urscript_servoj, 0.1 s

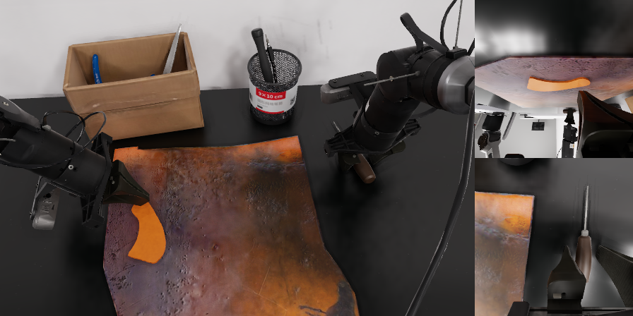R joints 17 128 -95 2 49 1, 464 -171 13, 17 4 -98, 26 -97 0, 46. L joints -1 122 -75 -48 57 -60, 393 172 35, 4 -62 -78, 100 6 0, 0. Camera 40 30 575, 61 -1 -79, -4 -100 -2
servoj([0.2882, 2.2354, -1.6547, 0.0400, 0.8499, 0.0173]) # right
rq_move(139) # right
servoj([-0.0133, 2.1292, -1.3140, -0.8305, 0.9914, -1.0479]) # left
rq_move(255) # left

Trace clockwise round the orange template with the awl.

servoj([0.2955, 2.2411, -1.6643, 0.0381, 0.8437, 0.0172]) # right
rq_move(138) # right
